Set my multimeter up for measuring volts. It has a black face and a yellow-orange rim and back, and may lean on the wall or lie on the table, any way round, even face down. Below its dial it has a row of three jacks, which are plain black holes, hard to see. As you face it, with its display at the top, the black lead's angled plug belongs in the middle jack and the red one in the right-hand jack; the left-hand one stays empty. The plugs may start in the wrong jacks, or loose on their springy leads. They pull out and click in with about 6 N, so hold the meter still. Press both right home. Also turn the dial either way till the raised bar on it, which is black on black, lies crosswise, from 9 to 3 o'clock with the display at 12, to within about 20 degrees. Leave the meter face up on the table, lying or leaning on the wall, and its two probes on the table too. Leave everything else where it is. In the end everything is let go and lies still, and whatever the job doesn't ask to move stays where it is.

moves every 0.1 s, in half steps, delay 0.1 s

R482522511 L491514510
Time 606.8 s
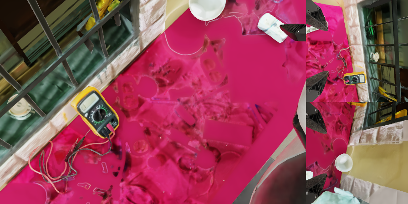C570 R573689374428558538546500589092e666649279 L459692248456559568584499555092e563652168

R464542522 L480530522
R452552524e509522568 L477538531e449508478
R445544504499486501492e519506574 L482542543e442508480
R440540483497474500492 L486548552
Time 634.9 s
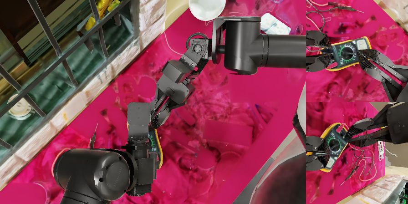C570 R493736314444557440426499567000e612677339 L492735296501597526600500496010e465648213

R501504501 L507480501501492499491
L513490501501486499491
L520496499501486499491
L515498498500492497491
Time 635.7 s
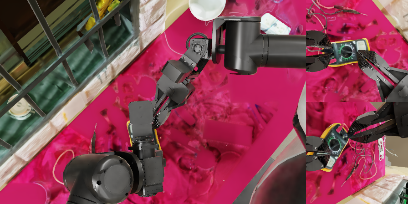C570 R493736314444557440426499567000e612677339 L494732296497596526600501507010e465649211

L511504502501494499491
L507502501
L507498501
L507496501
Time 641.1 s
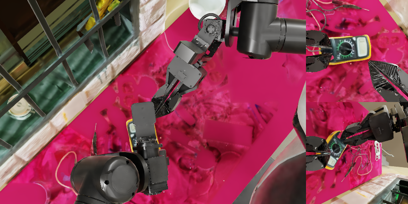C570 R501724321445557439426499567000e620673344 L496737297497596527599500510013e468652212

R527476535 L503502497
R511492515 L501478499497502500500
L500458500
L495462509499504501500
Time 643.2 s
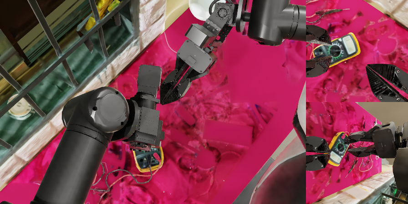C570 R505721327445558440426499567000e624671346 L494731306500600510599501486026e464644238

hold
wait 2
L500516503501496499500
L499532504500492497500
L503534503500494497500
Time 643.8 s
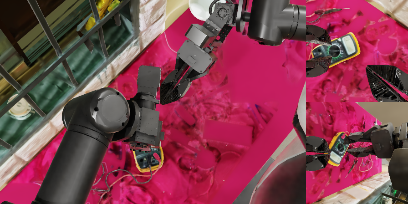C570 R505721327445558440426499567000e624671346 L494733306500600509599501487026e464645239

L503526503
L503514503e497492506
L503504503e495488506
L499500499499500501474
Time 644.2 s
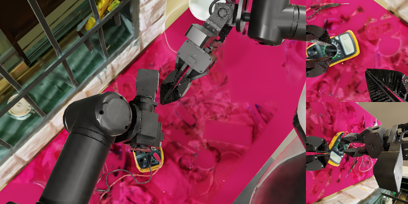C570 R505721327445558440426499567000e624671346 L495737307501600510599500489026e465646239

L499500499500500500474
L501502499499500499482
hold
hold
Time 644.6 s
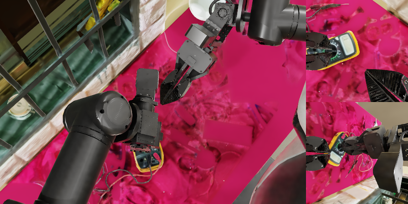C570 R505721327445558440426499567000e624671346 L494737307501600510599500489005e465645239

hold
L500500500500530503496
L500500500500560506496
L500500500500570508496
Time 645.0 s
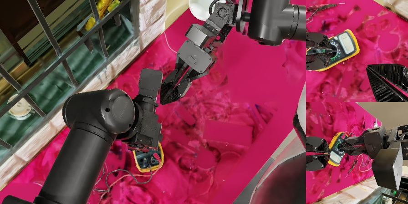C570 R505721327445558440426499567000e624671346 L494737307502600509597501475005e464643241

L500500500500570508496
L501500499502572510496e476418527
L500500497502572510496e477408528
L497502494500574508496
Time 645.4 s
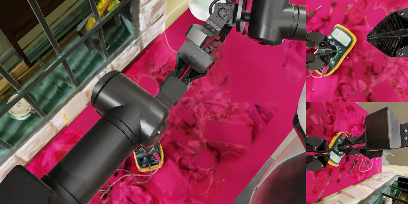C570 R505721327445558440426499567000e624671346 L495737307502600510573505431005e462633246

L497502492500574508496
L497502492500572508497
L497502492499570510497
L495502493497542506515
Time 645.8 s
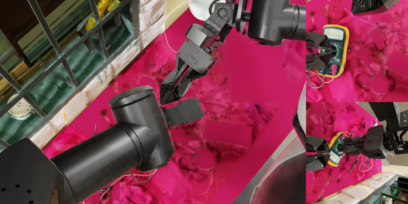C570 R505721327445558440426499567000e624671346 L495737307502599510528509405005e460618250

L495502493497512503515e499496499
L497500494499500501512e497508492
L500500500501500499505
hold
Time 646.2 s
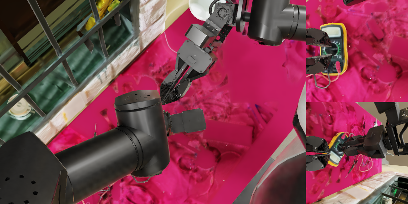C570 R505721327445558440426499567000e624671346 L495737306501600509516509402017e460615252

hold
hold
hold
L498454496
L498410493
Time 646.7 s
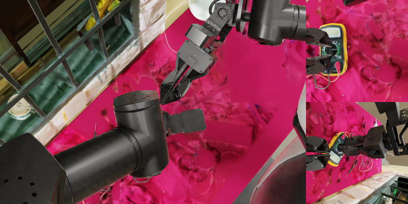C570 R505721327445558440426499567000e624671346 L495737306501600509516509402017e460615251

L500428503
L500472508
hold
L504498498
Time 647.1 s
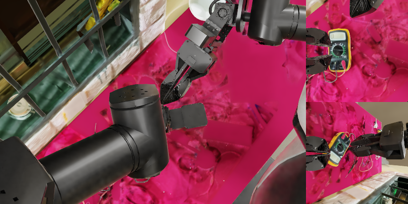C570 R505721327445558440426499567000e624671346 L494726306501600509516509402018e459607248

L504498498
hold
hold
hold
hold
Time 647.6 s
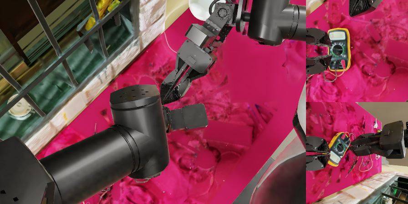C570 R505721327445558440426499567000e624671346 L495726305501600509516509402018e459607248

hold
hold
hold
hold
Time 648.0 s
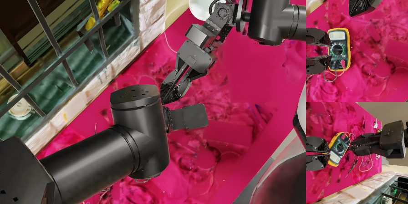C570 R505721327445558440426499567000e624671346 L495726305501600509516509402018e459607248

hold
hold
hold
hold
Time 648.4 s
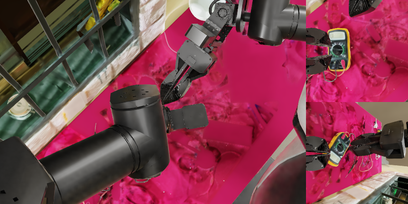C570 R505721327445558440426499567000e624671346 L495726306501600509516509402018e459607248

hold
hold
hold
hold
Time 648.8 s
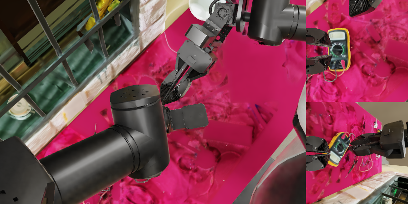C570 R505721327445558440426499567000e624671346 L495726306501600509516509402018e459607248

done
